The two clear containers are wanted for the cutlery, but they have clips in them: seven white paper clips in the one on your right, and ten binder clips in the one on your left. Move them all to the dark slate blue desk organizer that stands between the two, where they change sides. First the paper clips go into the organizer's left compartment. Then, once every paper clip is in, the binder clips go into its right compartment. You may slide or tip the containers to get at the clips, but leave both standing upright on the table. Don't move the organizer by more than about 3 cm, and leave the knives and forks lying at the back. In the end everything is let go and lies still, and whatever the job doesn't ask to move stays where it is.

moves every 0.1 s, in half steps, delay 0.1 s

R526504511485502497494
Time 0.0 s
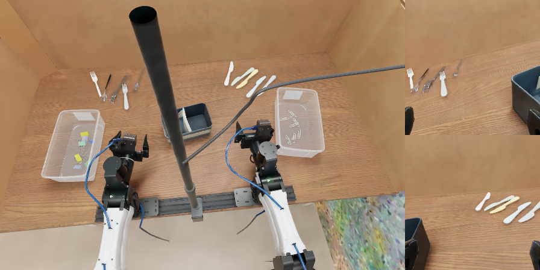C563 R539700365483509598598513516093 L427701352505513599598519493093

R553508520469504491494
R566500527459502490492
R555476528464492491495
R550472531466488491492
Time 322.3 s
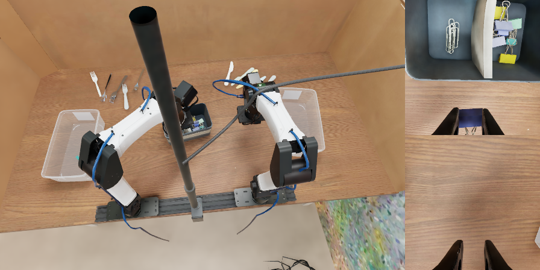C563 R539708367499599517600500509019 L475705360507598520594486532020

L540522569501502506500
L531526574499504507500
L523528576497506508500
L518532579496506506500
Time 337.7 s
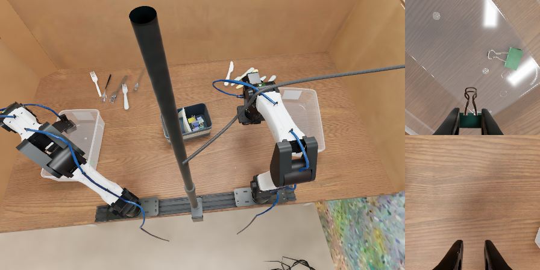C563 R539708367499599517600500509019 L352716344505600503577498436019

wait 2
L510476502
L517450502
L536444509502494504500
L554450513505488506500
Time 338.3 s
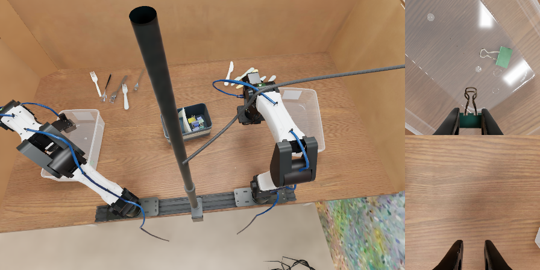C563 R539708367499599517600500509019 L354712343507600502577496436019

L579470513505482504500
L596494507499478498500
L598512503497474495500
L593516506498472496500
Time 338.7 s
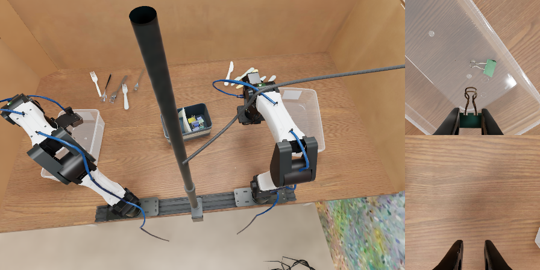C563 R539708367499599517600500509019 L364705345502600505579501439019

L593516506499472498500
L592514504499470498500
L589514503499470498500
L589516502497468499500
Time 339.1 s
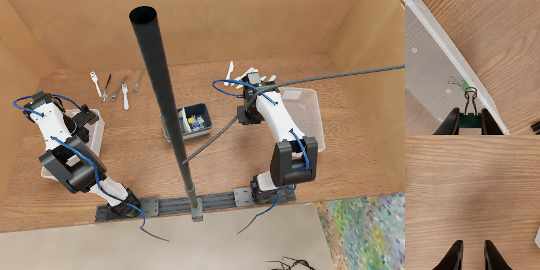C563 R539708367499599517600500509019 L381705346502600507585502447019

L587516503497468499500
L586518501496468500500
L583518500496466502500
L582518498495466503500
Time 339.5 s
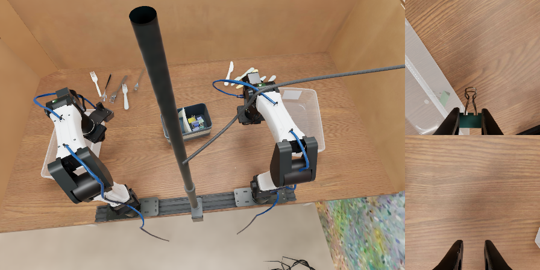C563 R539708367499599517600500509019 L396704348502600509589503455019

L580518497496466505500
L578518498496466505500
L576518499496464505500
L576518499496464505500
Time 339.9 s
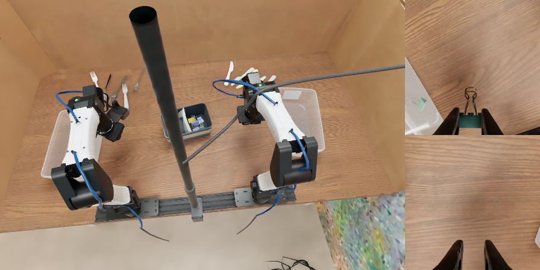C563 R539708367499599517600500509019 L412704349500600510593503463019

L576520499496462506500
L573520498496462506500
L573518498497462508500
L572518501497462508500
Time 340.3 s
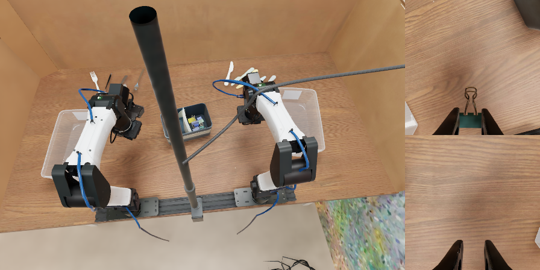C563 R539708367499599516600500509019 L427704350499600510596503472019

L572518504498462510500
L571518511498462510500
L572514517500462509500
L573510519501464511500
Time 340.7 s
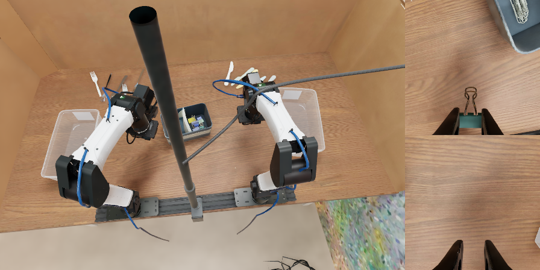C563 R539708367499599516600500509019 L441705350497600509598504483019

L573510519501464511500
L574512521501464511500
L572512522501466511500
L574514525502466513500
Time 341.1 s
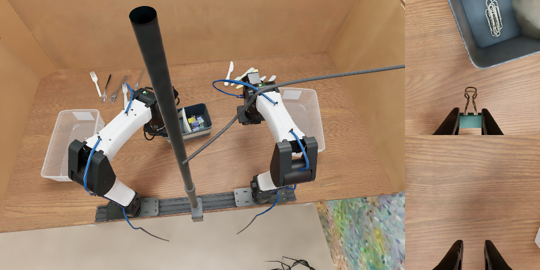C563 R539708367499599516600500509019 L456705352495599509600506494019

L574514530504468512500
L573516532504468512500
L569518539504468512500
L568518544504470512500
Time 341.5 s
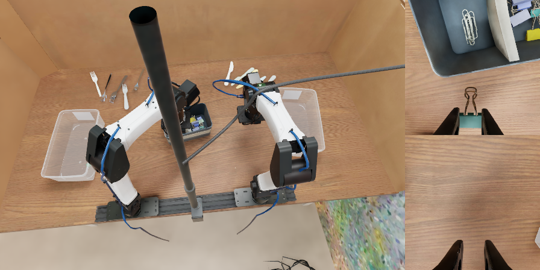C563 R539708367499599516600500509019 L470705356492599508600507506019

L560520555504472512500
L553522560504472512500
L541528571505474511500
L533534577507474510500
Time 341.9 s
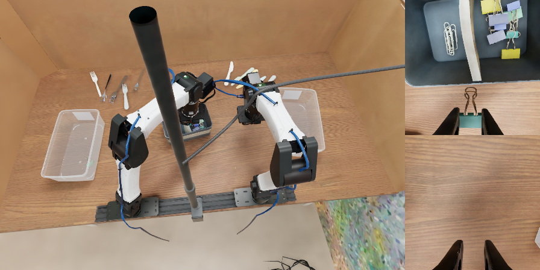C563 R539708367499599516600500509019 L481705365490599507598508518019

L522550574505480511500
L515566569504484512500
L502586548498488514500
L492600533497490515500
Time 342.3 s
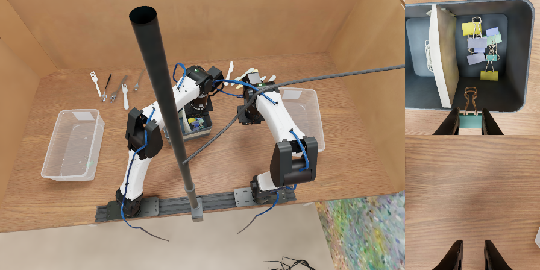C563 R539708367499599516600500509019 L487709375490599508597508524019

L490578523497492513500
L482580509497492515500
L479584504497492515500
L478590500495494516500
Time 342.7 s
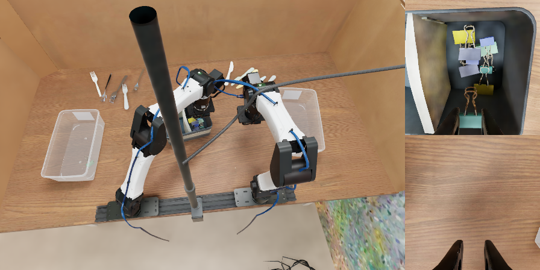C563 R539708367499599516600500509019 L489717378490599509596508526019

L477584498495494516500
L478578500496494513500
L475572499496494513500
L474568498495494516500
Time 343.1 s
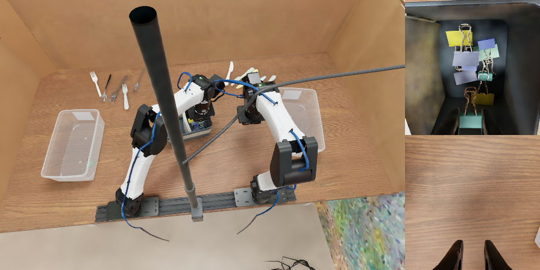C563 R539708367499599516600500509019 L489723378490599509596508526019

L476560497495494516500
L477560498496494513500
L477562498496494513500
L476562497496494513500
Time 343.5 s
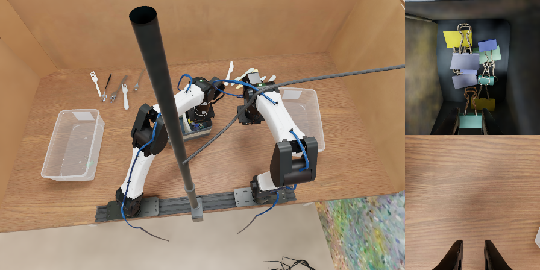C563 R539708367499599516600500509019 L489726378489599508596508526019

L477558498496494513500
L476554497497494515500
L476550497497494515500
L476548497496494513500
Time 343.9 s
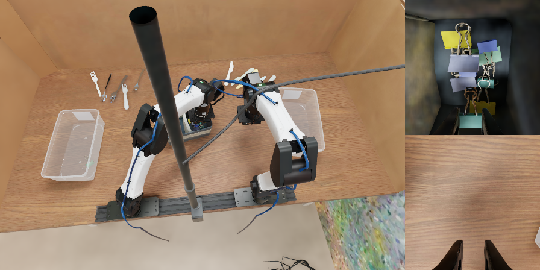C563 R539708367499599516600500509019 L489728378489599508596508526019

L476548497496494513500
L477546498496494513500
L480538497496496513500
L487522500499498507500
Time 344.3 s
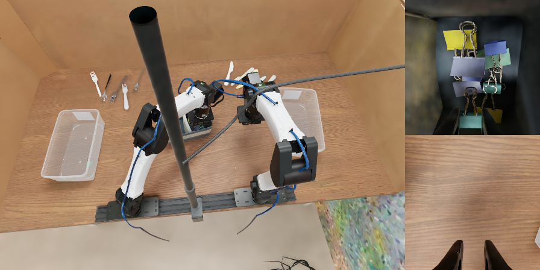C563 R539708367499599516600500509019 L487732378486599506595512527019

L494506501
hold
L501496502
L501496502
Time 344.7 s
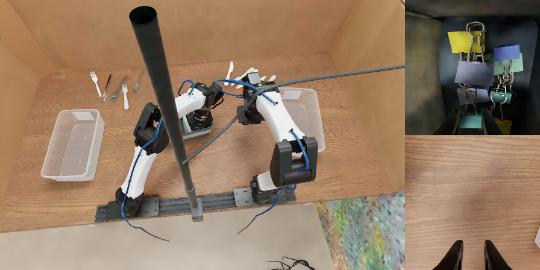C563 R539708367499599516600500509019 L486735378483598506595515528019

L503496501
L503496501
L503496501
L503496501
L503496501
L503496501
L503496501
L503496501
L503496501
L503496501
L503496501
L501496502
hold
L503496501
L500496500500500500514
L501496502500500500510
L501496502
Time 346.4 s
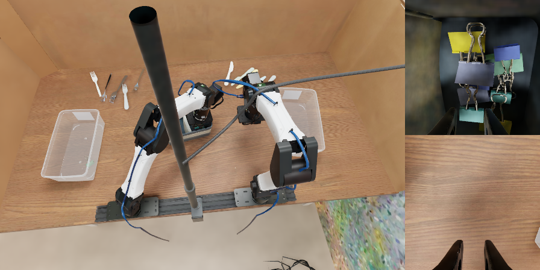C563 R539708367499599516600500509019 L486735378483598506595515528027

L501496502
L503496501
L503496501
hold
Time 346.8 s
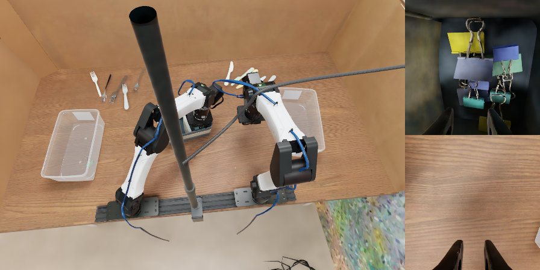C563 R539708367499599516600500509019 L486734378483598506595514528029

L500456500
L500412500
L505396504
L505400506506500495500
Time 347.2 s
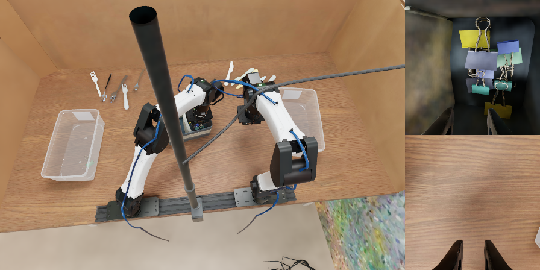C563 R539708367499599516600500509019 L485726378482598505595516528029

L485416497505498493500
L468426490505496493500
L443440480500492491500
L424456470492490493500
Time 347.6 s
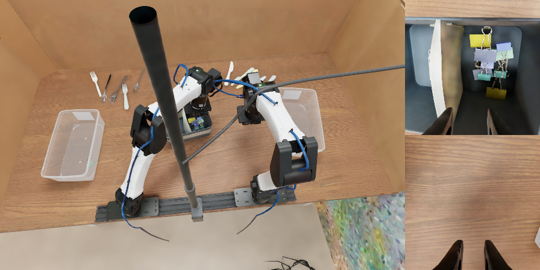C563 R539708367499599516600500509019 L483713378485599507595512530029

L415480462486490494500
L415498458482492496500
L421506455483494493500
L421504455485494492500
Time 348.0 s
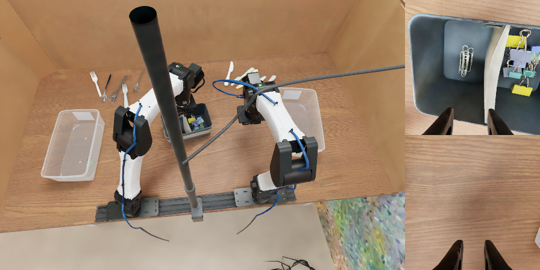C563 R539708367499599516600500509019 L469709374487599501592512538029

L423500459488494490500
L425500460488494490500
L426502461489494488505
L425506460489494488505
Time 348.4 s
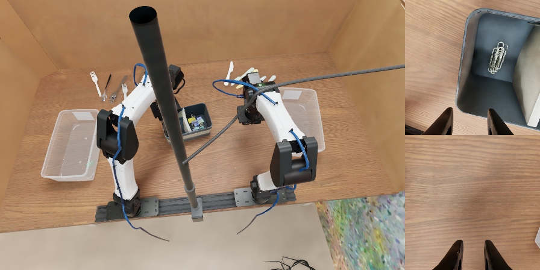C563 R539708367499599516600500509019 L455708369491599494589511544030

L425506460489496488500
L428506461489496488500
L428506461489498488500
L430506460489498488500
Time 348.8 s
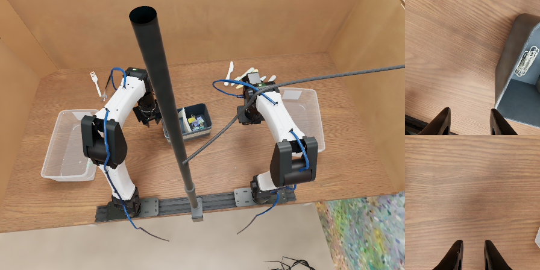C563 R539708367499599516600500509019 L441708364497599489586508550033

L429506458489498488505
L428506456488498486505
L430506455488498486500
L432508454490498485500
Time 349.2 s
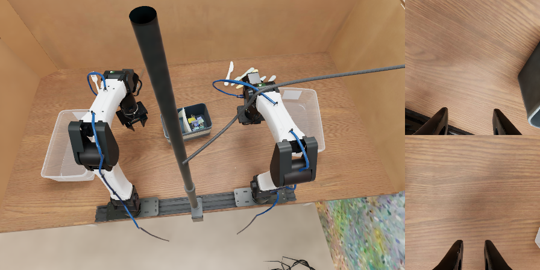C563 R539708367499599516600500509019 L427708360503599485583506556038

L432508454490498485500
L433506453490498485500
L434506455495500487500
L435506457498500487500
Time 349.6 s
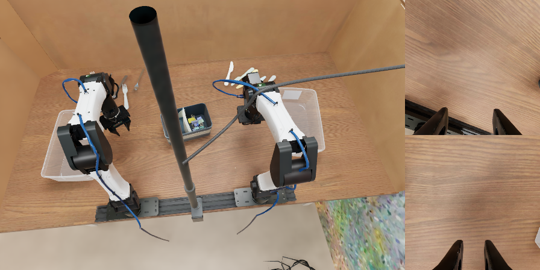C563 R539708367499599516600500509019 L413708355510598482578503562038

L435506457500500487500
L435506457501500488506
L435506457502500490506
L438506458502502490500
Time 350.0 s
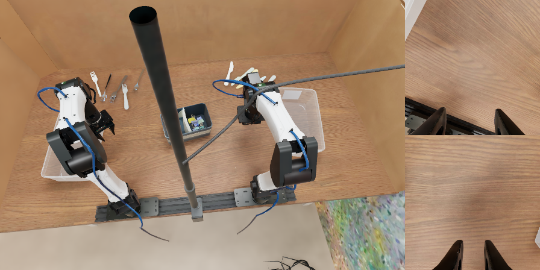C563 R539708367499599516600500509019 L399708350515598484574500567042

L437508460501502493500
L434508464501502493500
L433508469502500495500
L429512471500500496500
